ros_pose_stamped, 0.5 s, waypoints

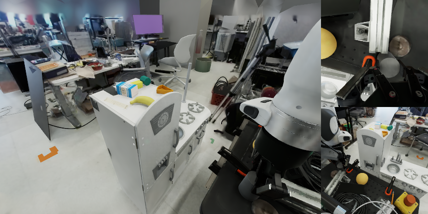R 258 185 42, -7 -2 -100, -35 94 0, 45. Camera 313 466 373, 58 -58 -57, -70 -71 1
pose: {position: {x: 0.2582, y: 0.1850, z: 0.0420}, orientation: {x: 0.177, y: -0.984, z: 0.005, w: 0.035}}
gripper: {position: 0.0446}

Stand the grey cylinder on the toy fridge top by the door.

pose: {position: {x: 0.2623, y: 0.1866, z: 0.0739}, orientation: {x: 0.176, y: -0.984, z: 0.006, w: 0.035}}
gripper: {position: 0.0044}
